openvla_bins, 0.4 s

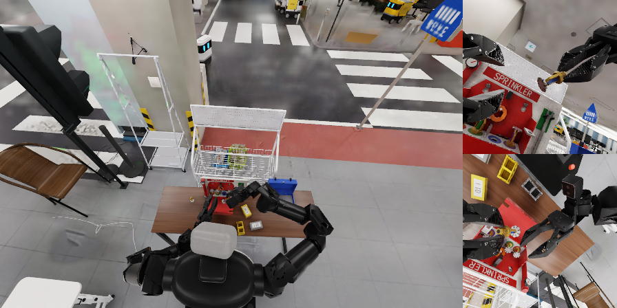R -15 275 1080, -48 40 78, -53 -84 10, 16. L -115 282 1153, 37 -89 28, 49 44 75, 45. Camera 1357, 1 -62 -79

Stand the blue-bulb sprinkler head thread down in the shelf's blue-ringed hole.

128 128 128 128 128 128 0 162 167 100 164 174 97 121
